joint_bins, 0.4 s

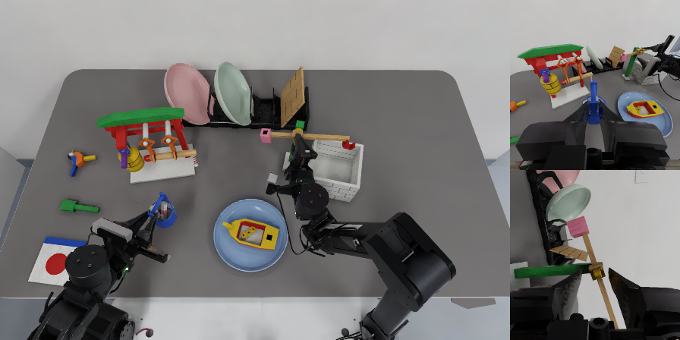R joints 33 103 36 70 27 -88, 427 -122 179, 100 8 2, -1 -6 100, 46. L joints -22 21 26 -25 0 -1, 226 212 197, 87 -34 -37, -36 -93 1, 14. Camera -3 -9 880, 45 -1 -89, 0 -100 1

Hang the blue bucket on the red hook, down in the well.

135 121 116 133 135 127 142 128 128 128 128 128 128 0
